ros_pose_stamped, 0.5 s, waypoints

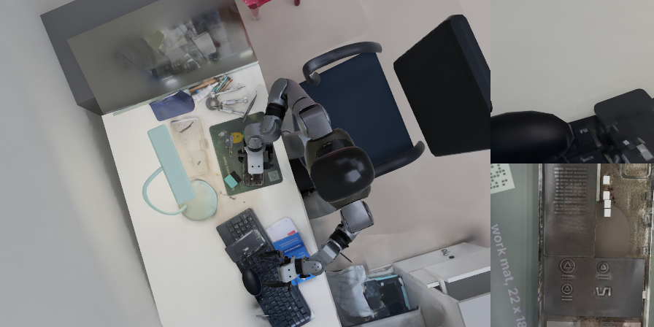R 177 -119 66, 14 40 -91, 93 -38 -2, 82. L 300 211 129, 93 -24 -27, -24 -97 4, 82. Camera 242 -58 1486, -2 -5 -100, -92 40 0
right_pose: {position: {x: 0.1765, y: -0.1187, z: 0.0656}, orientation: {x: -0.811, y: -0.543, z: -0.173, w: 0.130}}
right_gripper: {position: 0.0822}
left_pose: {position: {x: 0.2999, y: 0.2114, z: 0.1288}, orientation: {x: 0.792, y: -0.086, z: 0.597, w: 0.089}}
left_gripper: {position: 0.0822}

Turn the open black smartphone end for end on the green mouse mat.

right_pose: {position: {x: 0.1819, y: -0.1298, z: 0.0128}, orientation: {x: -0.827, y: -0.559, z: -0.051, w: 0.045}}
